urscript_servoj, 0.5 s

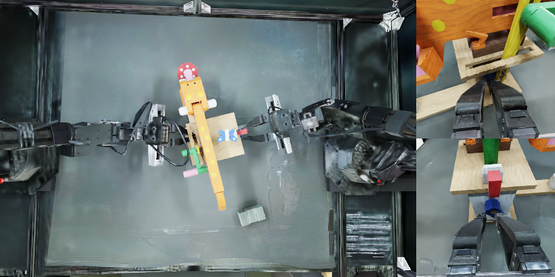R joints -37 0 64 -68 -48 31, 65 -133 77, -23 84 -48, 97 24 -5, 12. L joints 13 12 48 -161 38 170, 56 9 76, -2 -92 -40, -100 2 0, 0. Camera 10 10 846, 5 -6 -100, 1 -100 6
servoj([-0.6494, -0.0067, 1.1186, -1.1784, -0.8451, 0.5344]) # right
rq_move(205) # right
servoj([0.2185, 0.2167, 0.8352, -2.8072, 0.6608, 2.9683]) # left
rq_move(255) # left

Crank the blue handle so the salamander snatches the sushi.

servoj([-0.6627, -0.0059, 1.1160, -1.1930, -0.8350, 0.5261]) # right
servoj([0.2167, 0.2120, 0.8371, -2.7914, 0.6502, 2.9770]) # left
